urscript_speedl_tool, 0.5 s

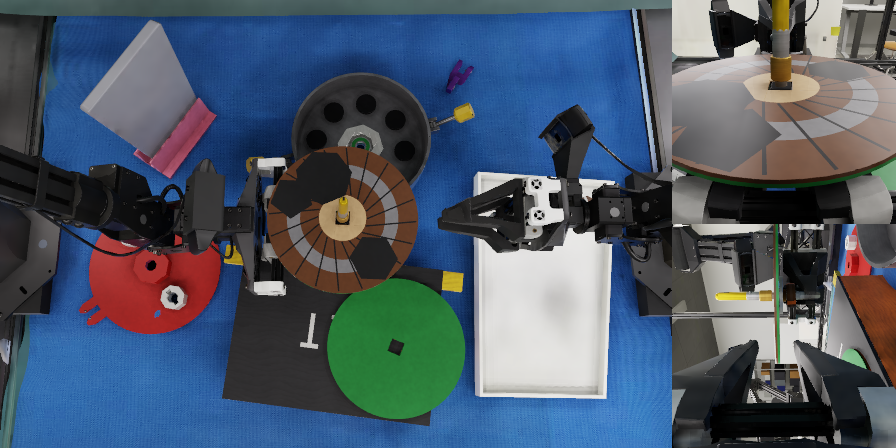R 111 620 142, -100 -2 1, -2 100 -1, 27. L -9 655 141, 100 -1 0, 0 -1 -100, 7. Camera 792, -2 98 21, 100 2 0

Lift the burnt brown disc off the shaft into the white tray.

speedl(in_tool([-0.002, 0.000, 0.056, 0.00, 0.00, 0.00]), a=5) # right
rq_move(151) # right
speedl(in_tool([0.000, 0.000, 0.000, 0.00, 0.00, 0.00]), a=5) # left
rq_move(255) # left
